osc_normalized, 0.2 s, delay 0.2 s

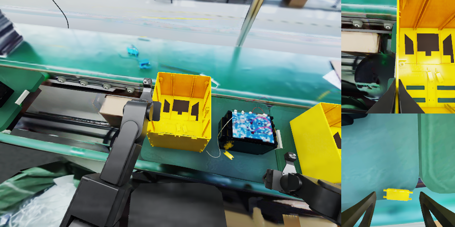R 267 -367 18, 16 -5 -99, -31 -95 0, 64. L 521 107 154, 54 -8 -84, -14 -99 0, 3. Base. Camera 217 27 667, 48 0 -88, -1 -100 -1

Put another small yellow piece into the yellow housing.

[0.008, 0.017, -0.014, 0.015, -0.006, 0.008, 0.46, 0.000, 0.000, 0.000, 0.000, 0.000, 0.000, 1.00, 0.000, 0.000, 0.000]
